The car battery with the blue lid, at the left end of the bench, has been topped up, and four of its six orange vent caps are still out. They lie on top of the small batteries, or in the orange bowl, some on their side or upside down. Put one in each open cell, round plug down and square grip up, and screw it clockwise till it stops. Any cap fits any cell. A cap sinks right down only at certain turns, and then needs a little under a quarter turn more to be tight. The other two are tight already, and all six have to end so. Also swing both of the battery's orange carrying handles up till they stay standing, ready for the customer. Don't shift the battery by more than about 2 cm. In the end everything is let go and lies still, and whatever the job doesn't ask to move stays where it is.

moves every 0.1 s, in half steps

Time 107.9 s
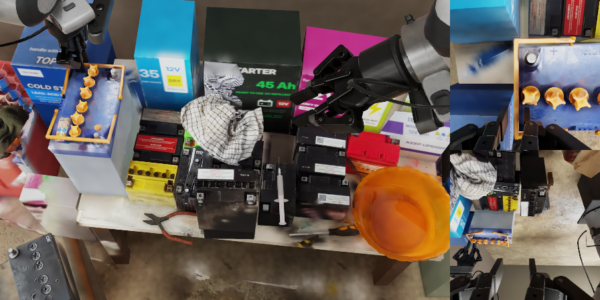C561 R525656356425567501499500400035e585594237 L423712425500600500491500400019e401620308

L500500500500500500476
L500500500500500500486
L500500500500500500495
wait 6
L499492498
L498482494
L499468488
L498454480
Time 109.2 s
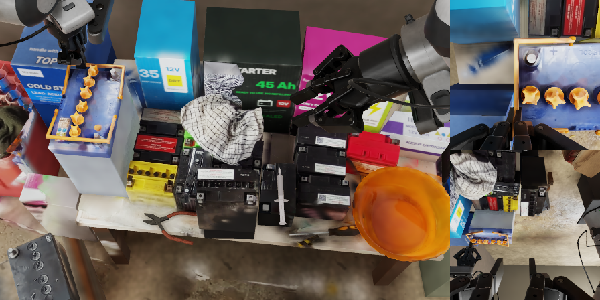C561 R525656356425567501499500400035e585594237 L423712425500600500491500400004e401619308

L496438466
L495426454
L493422438
L491426426
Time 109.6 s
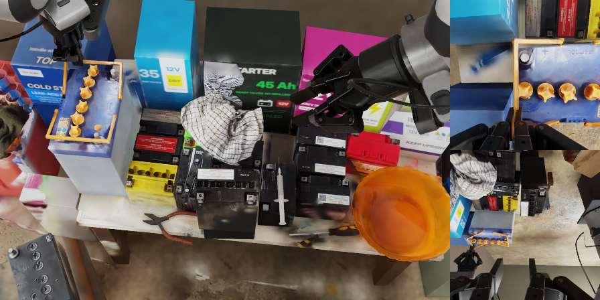C561 R525656356425567501499500400035e585594237 L423706422501600501490501401005e401616304

L490438415
L491450409
L491466409
L491478411
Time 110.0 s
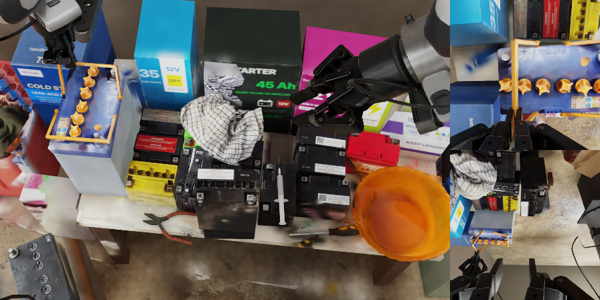C561 R525656356425567501499500400035e585594237 L422699415501600501489501401005e402609297

L491490419
L492498427
L493502440
L494504450
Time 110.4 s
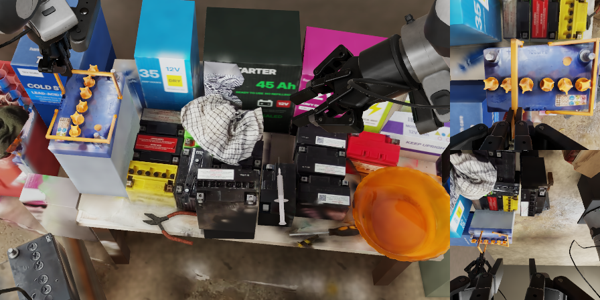C561 R525656356425567501499500400035e585594237 L421698408500600501489501401005e404605291

L495506460
L497506468
L496506472498496499521
L497506474498496499521
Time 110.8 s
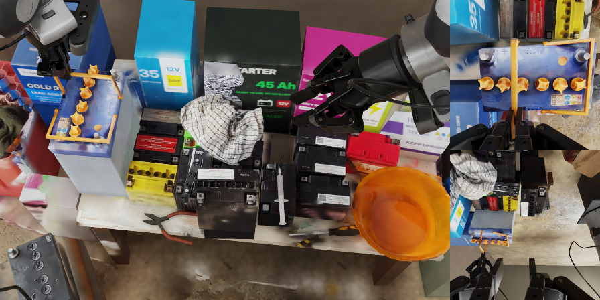C561 R525656356425567501499500400035e585594237 L421698407499600501489500401010e405604289

L497506476499496498520
L498500484499496498510
L500494494
L501492502
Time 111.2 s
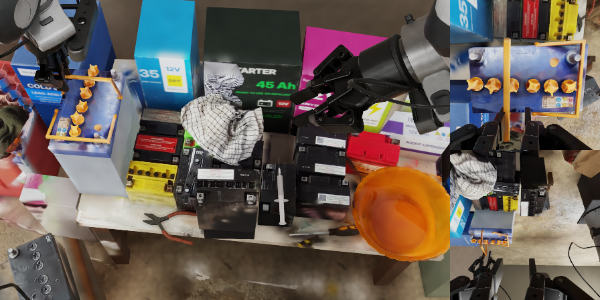C561 R525656356425567501499500400035e585594237 L421699403500600499491499400025e405603287

L500494506
L500498506
L500502506
L501504504
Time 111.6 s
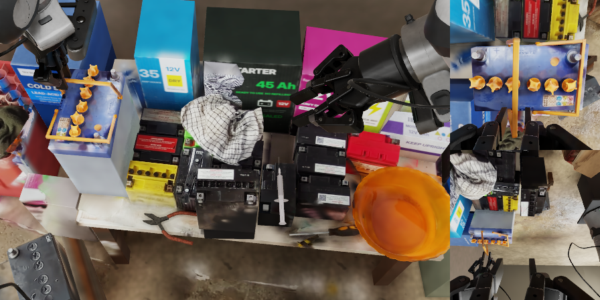C561 R525656356425567501499500400035e585594237 L420698404500600500492500400025e406602287

L503504503
L503502503
L503480497
L502458491
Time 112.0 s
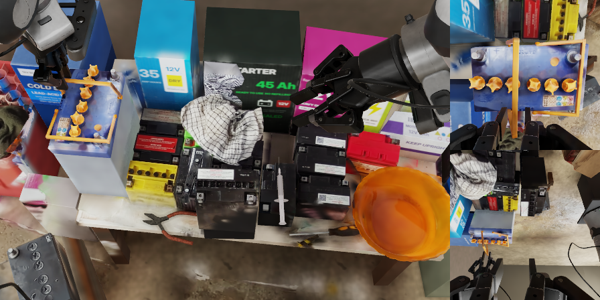C561 R525656356425567501499500400035e585594237 L421698403501600500491500400025e406602286

L497454461500502500500
L491456432
L486468423
L479482404
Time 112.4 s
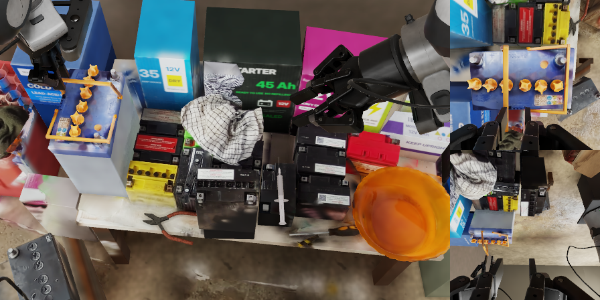C561 R525656356425567501499500400035e585594237 L421692398502600501490502400025e410599280

L478492394
L479498406
L479512412500502506500
L481528420
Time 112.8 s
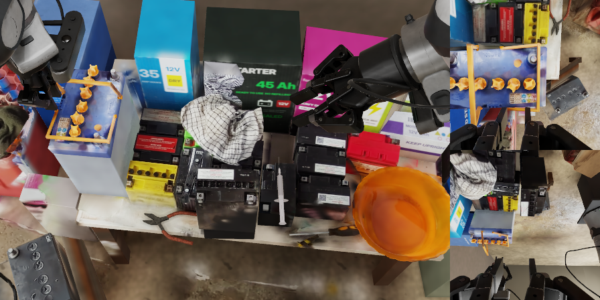C561 R525656356425567501499500400035e585594237 L420692386502600500490500401025e416595270

L484552438
L487566454
L489564470
L493558483
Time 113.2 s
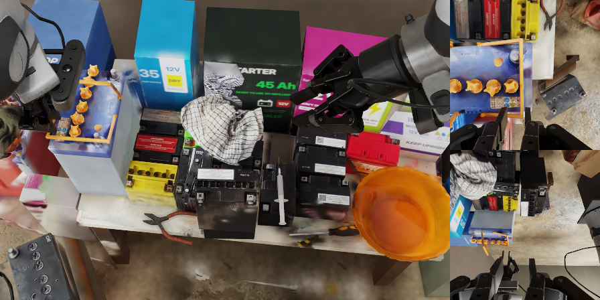C561 R525656356425567501499500400035e585594237 L418701380501600500489500401025e419594265

L495548491
L497540497
L498536501
L499532502
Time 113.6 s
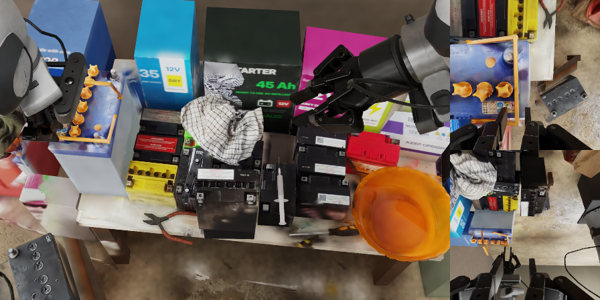C561 R525656356425567501499500400035e585594237 L418706378501600501490501401025e419594266

L499530502
L497528505
L497528505
L497526505499502502500
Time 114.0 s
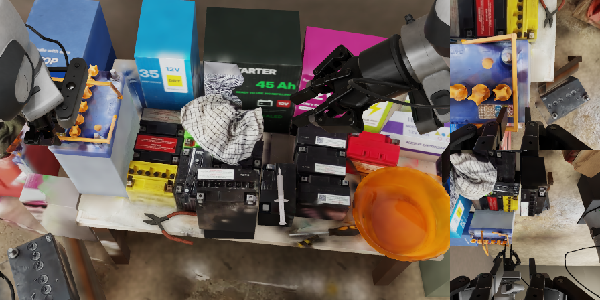C561 R525656356425567501499500400035e585594237 L418709378502600501489501401025e418595267

L497520505
L497514505
L497510505
L497508503
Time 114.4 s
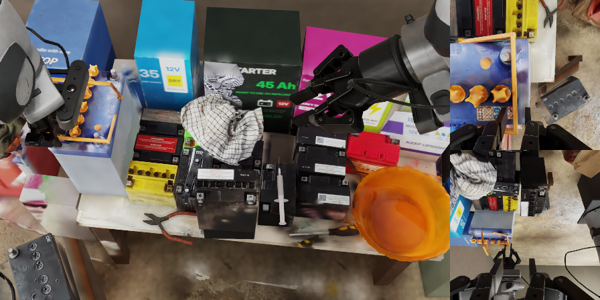C561 R525656356425567501499500400035e585594237 L418711378501600501489501401025e417595268

L499506504
L501504504
L503502503
L503500503
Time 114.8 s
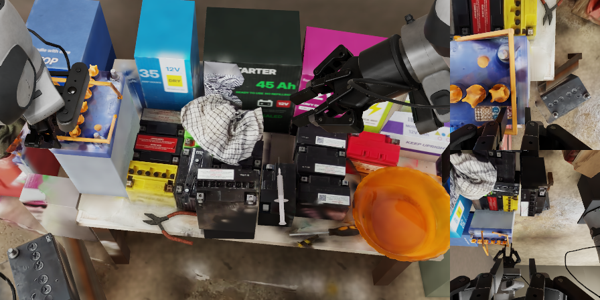C561 R525656356425567501499500400035e585594237 L417712378500600500488500401025e417595269

L503498503
L503496503
L501496504
hold
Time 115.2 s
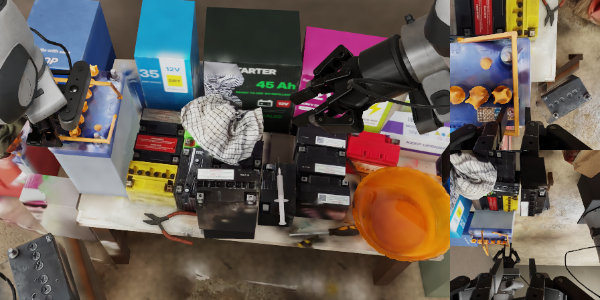C561 R525656356425567501499500400035e585594237 L418712379500600501489501401025e416595269

hold
hold
hold
hold
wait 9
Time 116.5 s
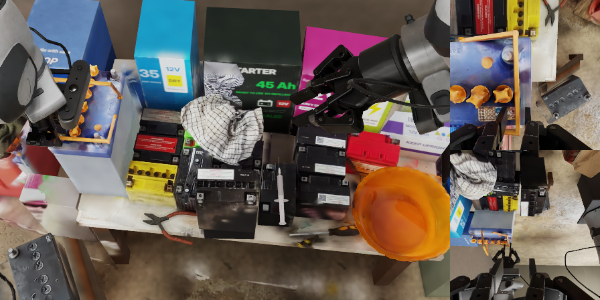C561 R525656356425567501499500400035e585594237 L418712379500600501489501401025e416595269

L499500496498500501474
L499500498498500501474
L499500498500500500478
L500500500500500500488
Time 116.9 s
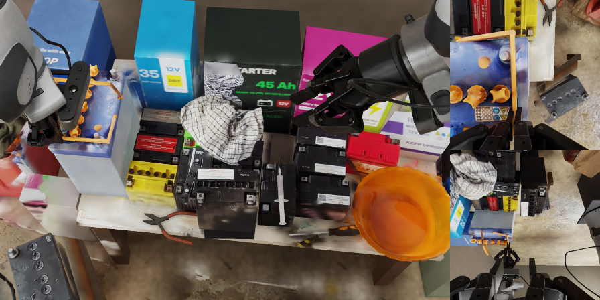C561 R525656356425567501499500400035e585594237 L418712378500600499489499401004e416595269

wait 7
L502490506
L502482508
L502466516
L505452524
L506438536
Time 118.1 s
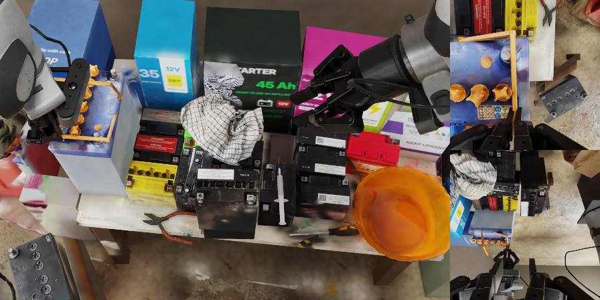C561 R525656356425567501499500400035e585594237 L418710379500600499489499401004e416595269

L507430546
L509432560
L509438568
L510452572
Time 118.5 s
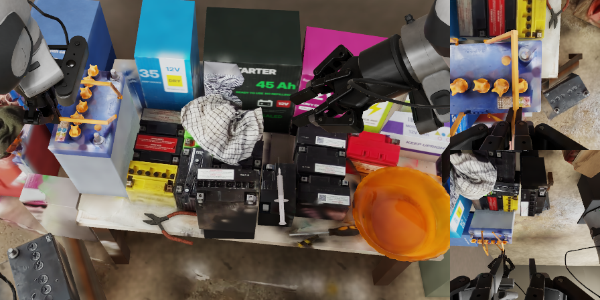C561 R525656356425567501499500400035e585594237 L418701385499600500489500401005e415596271

L510464572
L511476568
L510484566
L510492557
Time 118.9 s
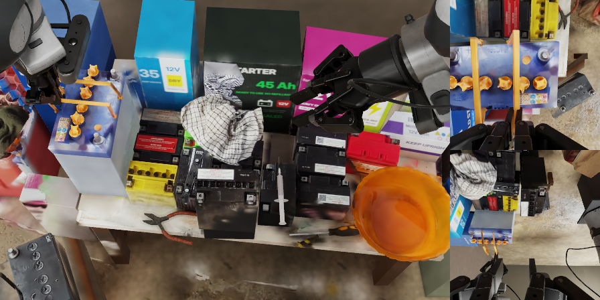C561 R525656356425567501499500400035e585594237 L419697393500600500489500401006e412597276

L508498550
L508502535
L505502526
L504504515
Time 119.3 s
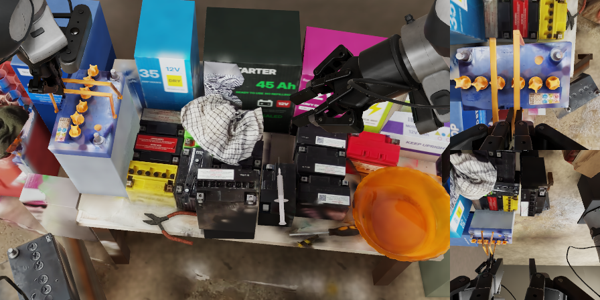C561 R525656356425567501499500400035e585594237 L419697397500600501489501401005e409599280

L503504512
L504504507
L503502503
L503502503498500501514
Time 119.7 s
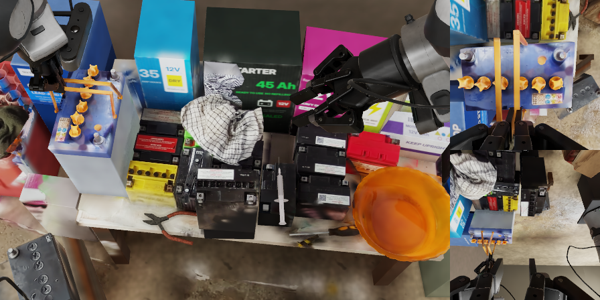C561 R525656356425567501499500400035e585594237 L420697398501600501489501401005e409599281

L502502501498500501505
L502502501
L503504497496500501495
L502504493
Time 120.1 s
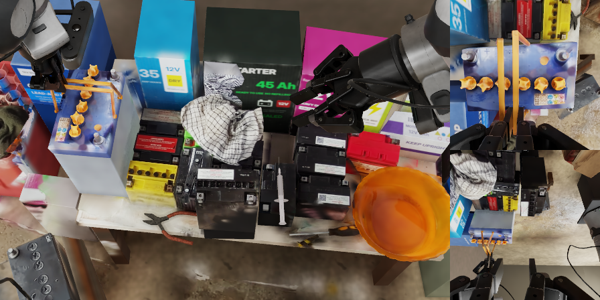C561 R525656356425567501499500400035e585594237 L420697399500600501489501401010e409600282

L500502494
L498500494
L499498496
hold
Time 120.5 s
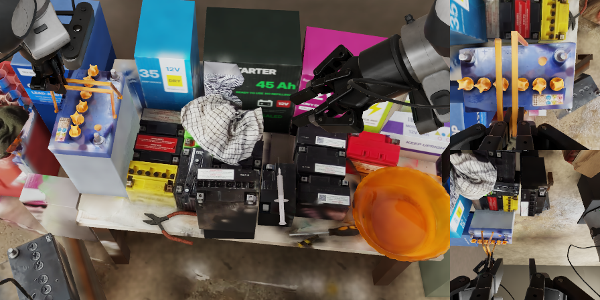C561 R525656356425567501499500400035e585594237 L420698399500600500489500401010e409600282

hold
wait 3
L499476498
L499454498
L499418498
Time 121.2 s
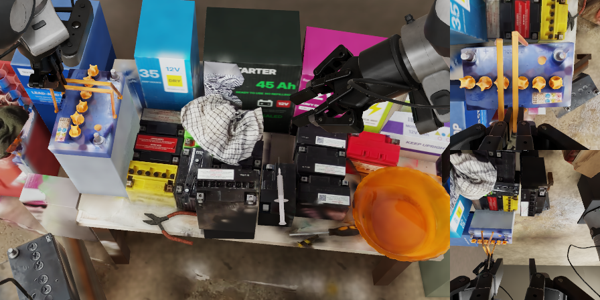C561 R525656356425567501499500400035e585594237 L420695399500600499489499401010e409600282

L501392498
L505372496501502498540
L509364495501502496540
L509404495501504496540
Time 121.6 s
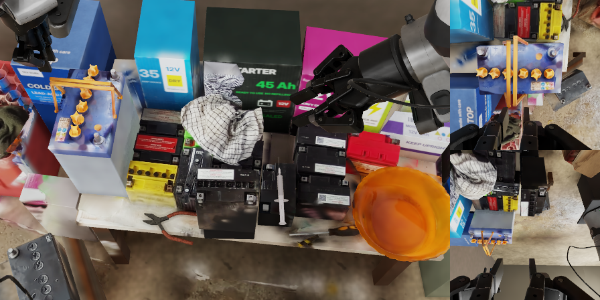C561 R525656356425567501499500400035e585594237 L419677399498600500491500400027e411599279

L510448497500504494540
L510484497500506494540
L510502497500506492540
L508506498500506492539
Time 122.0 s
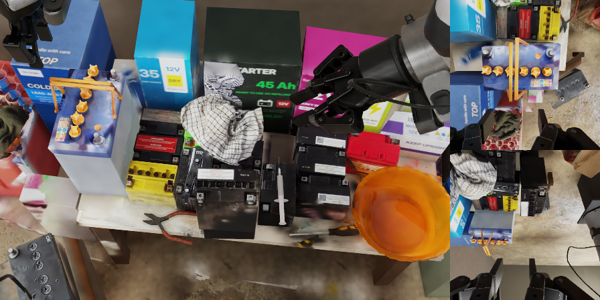C561 R525656356425567501499500400035e585594237 L419672399498600500491500400063e411598278

L508506498500506494529
L506506498499506496520
L504504499499504498511
L504504499
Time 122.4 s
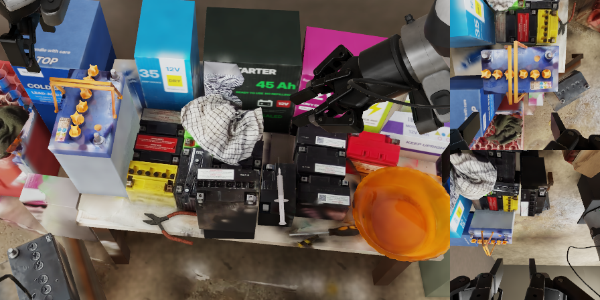C561 R525656356425567501499500400035e585594237 L420672399500600500488500401088e411598278

hold
hold
hold
hold
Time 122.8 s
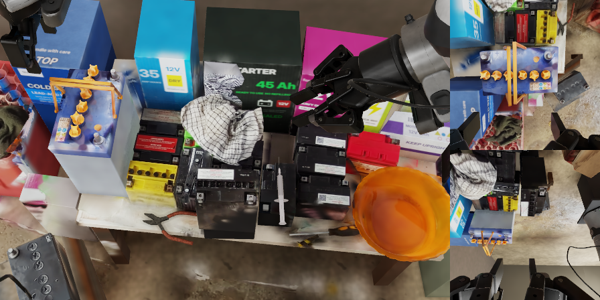C561 R525656356425567501499500400035e585594237 L420673398500600500488500401088e411598278

hold
hold
hold
hold
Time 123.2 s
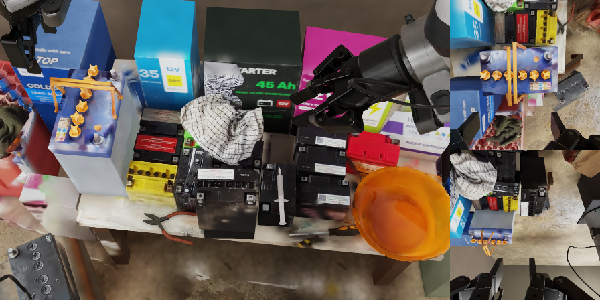C561 R525656356425567501499500400035e585594237 L420673398500600500488500401088e411598278

hold
hold
hold
hold
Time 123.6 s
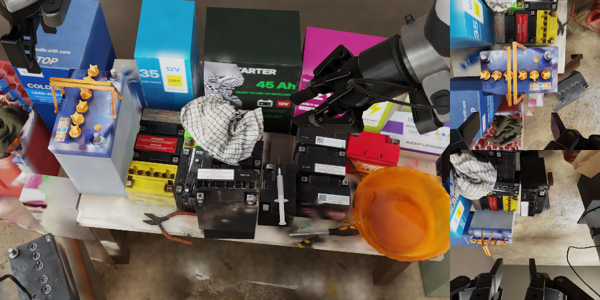C561 R525656356425567501499500400035e585594237 L420673398500600500488500401088e411598278

hold
hold
hold
hold
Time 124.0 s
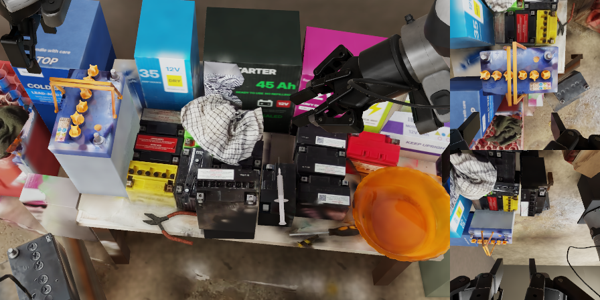C561 R525656356425567501499500400035e585594237 L420673398500600500488500401088e411598278

done
